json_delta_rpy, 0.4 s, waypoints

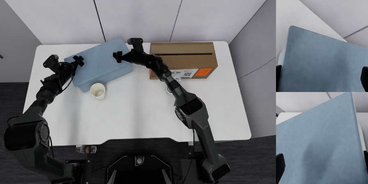R 558 81 140, 53 67 -52, 40 -74 -54, 100. L 501 328 142, 77 -7 -63, 36 -77 52, 100. Camera 70 18 892, 34 -1 -94, -2 -100 1

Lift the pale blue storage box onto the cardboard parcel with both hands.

{"right": {"position": {"x": -13.5, "y": 17.9, "z": 26.0}, "rotation": {"roll": 1.2, "pitch": -0.3, "yaw": 2.2}}, "left": {"position": {"x": 1.7, "y": -21.3, "z": 21.1}, "rotation": {"roll": -1.7, "pitch": -0.4, "yaw": -2.7}}}
